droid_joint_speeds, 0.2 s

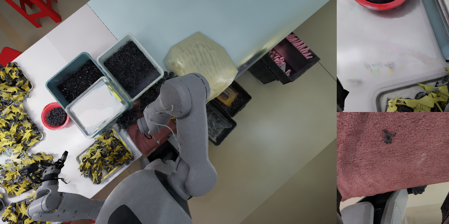R joints -138 63 108 -129 100 29 -11, 245 -207 74, 0 1 -100, -31 -95 -1, 121. L joints 82 -85 -117 -116 60 -33 -69, 461 344 191, 79 -23 -57, -25 -97 4, 121. Camera 206 -293 930, 4 -3 -100, -64 -77 0

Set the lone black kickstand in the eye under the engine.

[-0.27, 0.00, 0.06, 0.23, 0.27, -0.07, -0.19, 0.26, 0.00, 0.00, 0.00, 0.00, 0.00, 0.00, 0.00, 0.00]
